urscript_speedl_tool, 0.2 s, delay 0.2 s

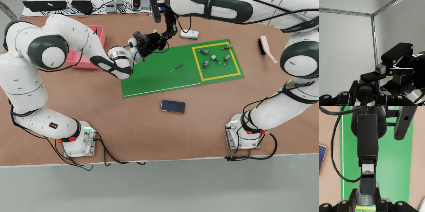R 57 641 601, -3 100 -1, -22 0 97, 30. L 46 653 601, 82 -54 17, -53 -84 -11, 30. Camera 1018, 1 95 31, 100 -1 0

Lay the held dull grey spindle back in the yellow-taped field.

speedl(in_tool([-0.005, -0.002, 0.000, 0.00, 0.00, 0.00]), a=5) # right
rq_move(255) # right
speedl(in_tool([-0.004, 0.001, 0.000, 0.00, 0.00, 0.00]), a=5) # left
rq_move(70) # left
